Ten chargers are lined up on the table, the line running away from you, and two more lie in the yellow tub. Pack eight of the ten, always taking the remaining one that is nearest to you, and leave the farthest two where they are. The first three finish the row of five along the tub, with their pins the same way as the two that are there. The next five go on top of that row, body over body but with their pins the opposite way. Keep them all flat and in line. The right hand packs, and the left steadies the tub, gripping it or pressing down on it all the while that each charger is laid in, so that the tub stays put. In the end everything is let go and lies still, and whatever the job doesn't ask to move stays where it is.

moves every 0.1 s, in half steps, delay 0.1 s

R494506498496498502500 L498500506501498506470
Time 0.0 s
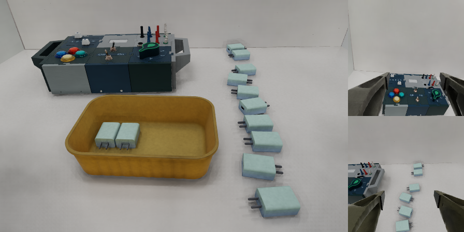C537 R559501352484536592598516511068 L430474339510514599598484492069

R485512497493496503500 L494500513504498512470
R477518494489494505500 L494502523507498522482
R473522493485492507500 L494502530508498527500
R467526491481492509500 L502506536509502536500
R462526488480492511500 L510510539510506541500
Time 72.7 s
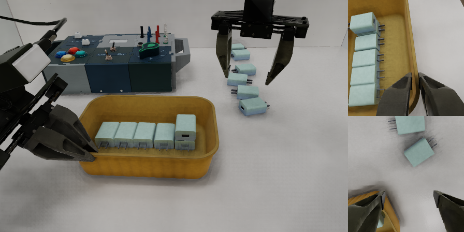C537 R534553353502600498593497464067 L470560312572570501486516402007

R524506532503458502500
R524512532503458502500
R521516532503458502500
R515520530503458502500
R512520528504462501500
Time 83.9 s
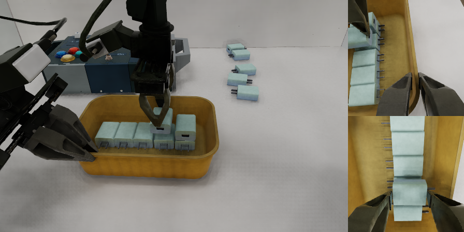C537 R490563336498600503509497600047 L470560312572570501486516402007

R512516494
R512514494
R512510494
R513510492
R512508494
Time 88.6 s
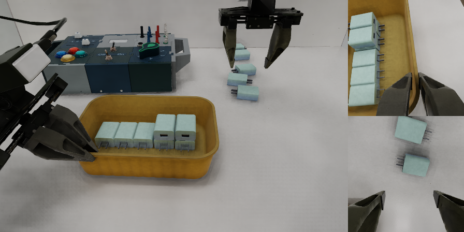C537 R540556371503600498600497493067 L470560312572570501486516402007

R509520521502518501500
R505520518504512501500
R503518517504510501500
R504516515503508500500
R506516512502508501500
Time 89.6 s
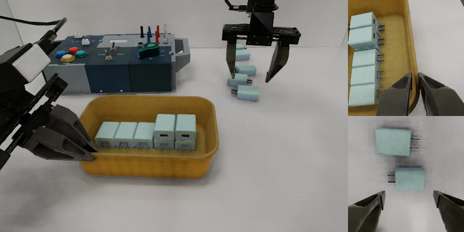C537 R542565373502600498597497476067 L470560312572570501486516402007

R503498510
R503498510
R504498508
R501498508
R501498508
R501498506
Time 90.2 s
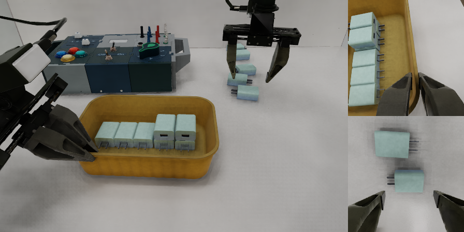C537 R543565374502600499597497476067 L470560312572570501486516402007

hold
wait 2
R499510502
R499520502
R500518500
R501516498
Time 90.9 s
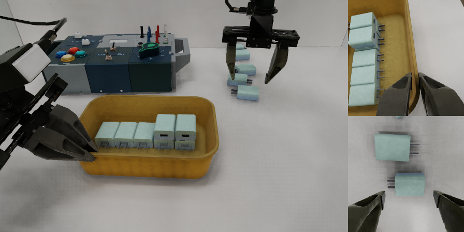C537 R543566375502600499597498476067 L470560312572570501486516402007

R501518498
R502520497
R502518497
R502518497
R501518496
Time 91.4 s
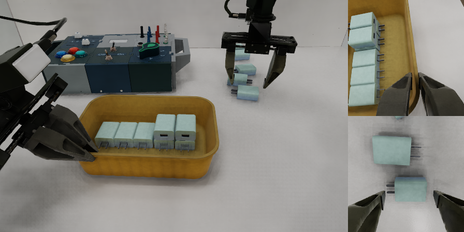C537 R543570375502600500597498476067 L470560312572570501486516402007

R501514496
R502510494
R502506494
R502504494
R502504494
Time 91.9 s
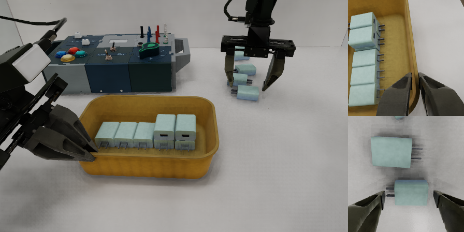C537 R543572375502600500597498476067 L470560312572570501486516402007

R502504494
R502504494
R502502494
R502502494
R501502496
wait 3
R501500498499500502470
R500500500499500502470
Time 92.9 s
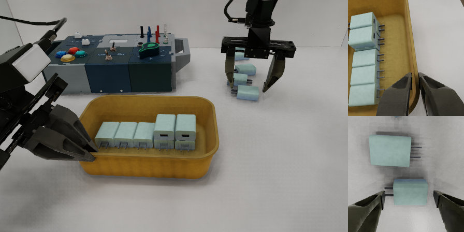C537 R543572375502600499597498476056 L470560312572570501486516402007

R502500501500500500481
R502500501500500500491
R500500500500500500491
R500500500500500500491
R500486500
R500470500
R499442502
R495414504503502502490
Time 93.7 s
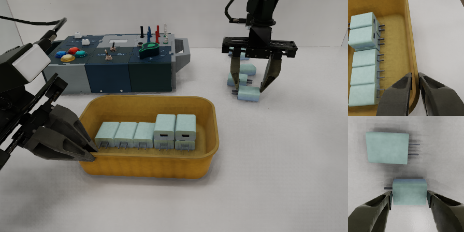C537 R543570373503600497597497475047 L470560312572570501486516402007

R484404501506516502490
R474404499506530502490
R460420491506538502490
R447430485506538502490
R439446479506538502490
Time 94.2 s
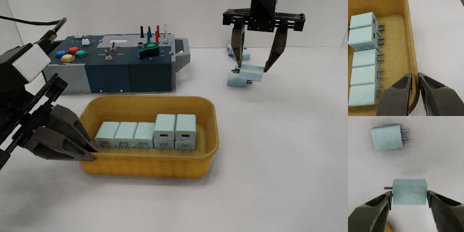C537 R541556371503600496590496456047 L470560312572570501486516402007

R437456475506538502490
R436468470506538502490
R436476465504538501490
R436484462503538502490
R439488462503540502490
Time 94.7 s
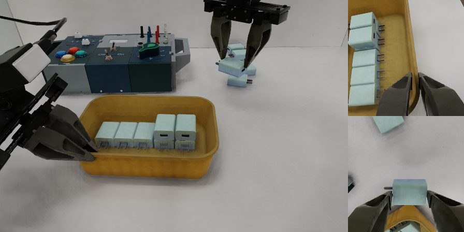C537 R528550363502600497568497427047 L470560312572570501486516402007

R437488461504540501490
R436486462504540501490
R436488462504538501490
R438488464503538502490
R439490462503538502490
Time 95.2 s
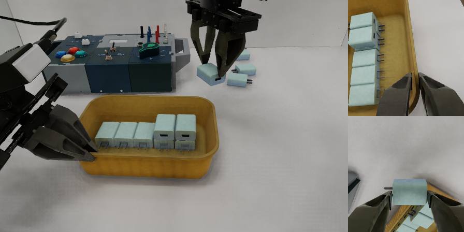C537 R517550355501600498542497409047 L470560312572570501486516402007

R439490462503538502490
R436490462503538502490
R436492462502538501490
R432492464502538501490
R432494464503538500490
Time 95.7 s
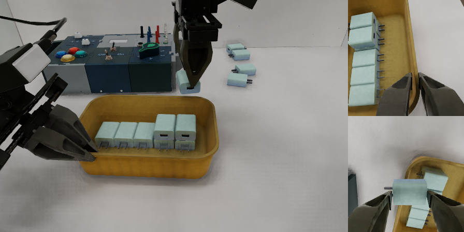C537 R506549346500600498509498400047 L470560312572570501486516402007

R429500462504526501490
R433504463503514500490
R437506468502506501490
R453502479
R464510485
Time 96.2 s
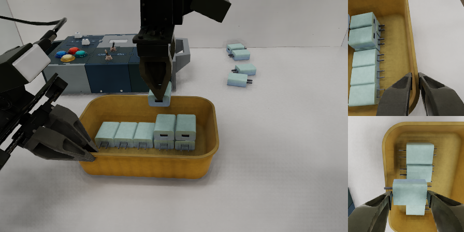C537 R493551338501600499492499400047 L470560312572570501486516402007

R472516490
R474516492
R476514493
R476510493
R479510492
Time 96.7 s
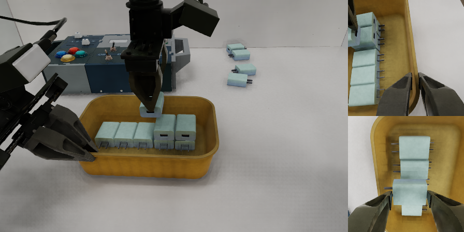C537 R491555336501600498491499400047 L470560312572570501486516402007

R479508492
R479508492
R481506496
R482500497
R486498500
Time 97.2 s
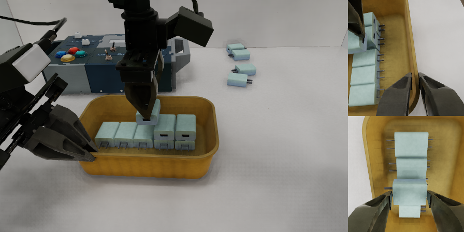C537 R489558335501600499491499400047 L470560312572570501486516402007

R486494500
R487494498
R487494498
R487494498
R487494498
R493498500
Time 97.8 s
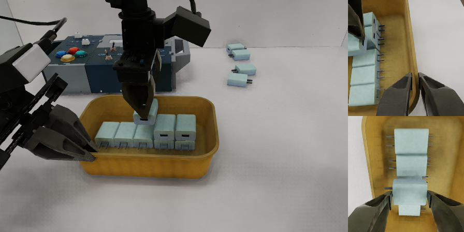C537 R488557335500600499492499400047 L470560312572570501486516402007

hold
hold
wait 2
R498508499
R498516499
R498524499501500498490
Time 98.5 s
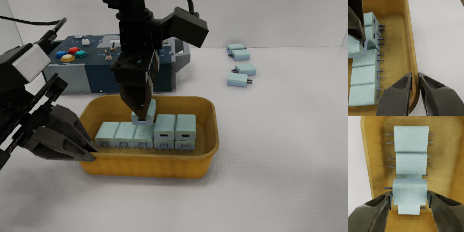C537 R487558335500600499492499400047 L470560312572570501486516402007

R500524500
R500522500502500497490
R501520498
R501518498
R500516500
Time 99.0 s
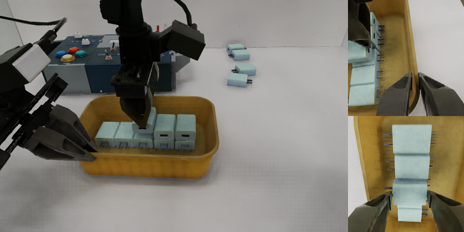C537 R487562335502600501492501400047 L470560312572570501486516402007

R503514500
R503514500
R503510500
R504510498
R504506498
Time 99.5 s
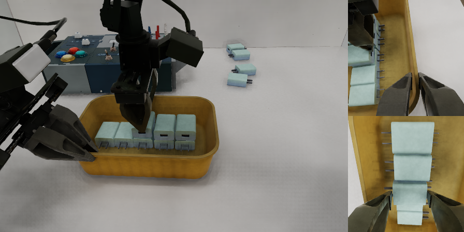C537 R486565335502600501492501400047 L470560312572570501486516402007

R504504498
R506502499
R506502499
R504502498
R504502498
R504502498
R504502498
R504502498
hold
R503500500498500499514
R503500500498500499508
hold
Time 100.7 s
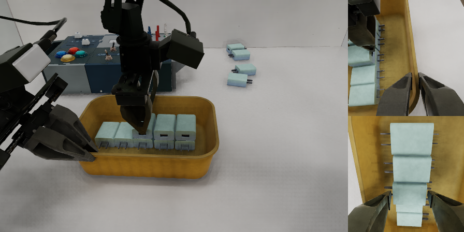C537 R487565335502600501492501400056 L470560312572570501486516402007

hold
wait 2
R499484502
R499468502
R508444513
R512420528
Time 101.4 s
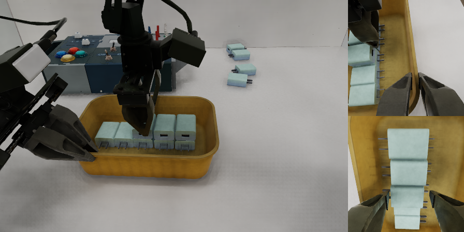C537 R489563334504600499492499400055 L470560312572570501486516402007

R528426547504496505500
R541442560505492503500
R540458558506492502500
R544470555507480497513
R547478558509466494513
